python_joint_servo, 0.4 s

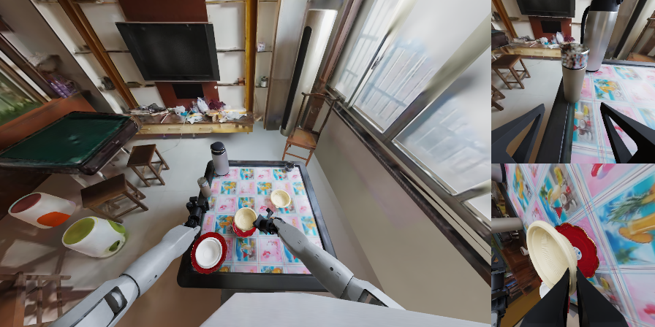R joints -4 -23 44 80 -102 -20 -30, 445 1 96, 32 51 -80, -41 -68 -60, 10. L joints 5 41 -43 -70 53 -20 -18, 582 364 151, 94 5 -33, 7 -100 4, 90. Torso joints -65. Base. Camera 156 60 1010, 66 0 -75, 0 -100 0
right.servo_j([-0.076, -0.396, 0.766, 1.403, -1.781, -0.340, -0.524])
right.gripper.move(0.010)
left.servo_j([0.096, 0.712, -0.755, -1.229, 0.924, -0.346, -0.322])
left.gripper.move(0.090)
torso.move(-0.065)
base.move(0.000, 0.000, 0.000)

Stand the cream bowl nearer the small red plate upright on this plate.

right.servo_j([-0.068, -0.396, 0.767, 1.414, -1.778, -0.340, -0.525])
right.gripper.move(0.000)
left.servo_j([0.116, 0.683, -0.759, -1.182, 0.887, -0.387, -0.327])
